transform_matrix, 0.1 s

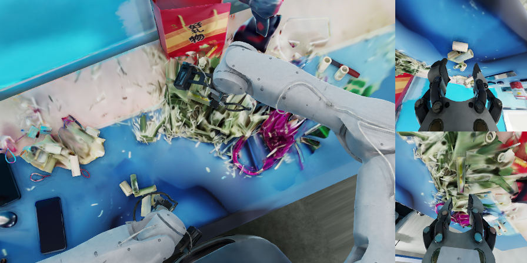R 525 -200 125, 12 12 -99, 70 -71 0, 36. L 299 87 81, 28 5 -96, -44 89 -8, 54. Camera 226 -12 1148, 22 -10 -97, -40 -91 0
right matrix: 0.700 0.704 0.118 0.525 0.694 -0.710 0.122 -0.200 0.170 -0.003 -0.985 0.125; gripper: 0.036
left matrix: -0.853 -0.443 0.277 0.299 -0.448 0.893 0.050 0.087 -0.269 -0.082 -0.960 0.081; gripper: 0.054

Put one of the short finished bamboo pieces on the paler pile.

right matrix: 0.698 0.706 0.122 0.526 0.695 -0.708 0.123 -0.198 0.173 -0.001 -0.985 0.126; gripper: 0.037
left matrix: -0.872 -0.407 0.273 0.300 -0.406 0.912 0.063 0.084 -0.275 -0.056 -0.960 0.081
